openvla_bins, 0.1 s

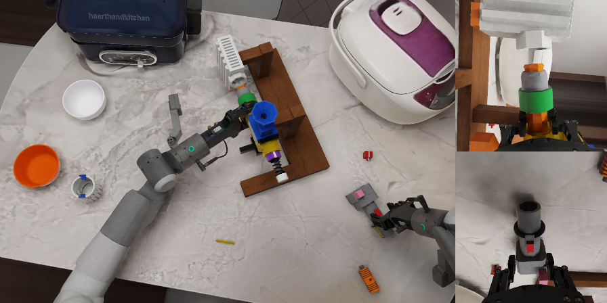R 371 144 866, -14 3 99, -87 48 -14, 43. L 54 -93 868, 81 -54 23, -4 -44 -90, 32. Camera 949, 0 -31 -95

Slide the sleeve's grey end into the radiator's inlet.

128 128 128 128 128 128 161 127 125 130 128 128 128 114
